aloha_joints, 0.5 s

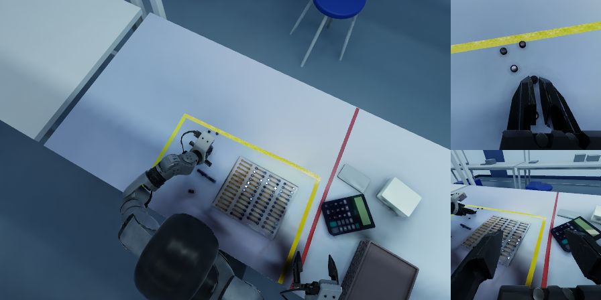R joints 15 -16 -71 -39 24 49 81, 168 -276 197, 88 40 -25, 39 -92 -7, 80. L joints -26 42 -16 -6 -60 53 29, 343 166 20, 69 -8 -72, -12 -99 -1, 9. Camera 104 -38 964, 26 15 -95, 50 -87 0
[-0.454, 0.725, -0.280, -0.113, -1.043, 0.919, 0.511, 0.12, 0.261, -0.273, -1.243, -0.679, 0.422, 0.850, 1.407, 1.00]

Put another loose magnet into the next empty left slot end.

[-0.460, 0.636, -0.474, -0.455, -1.112, 1.097, 0.624, 0.03, 0.261, -0.273, -1.243, -0.679, 0.422, 0.850, 1.407, 1.00]
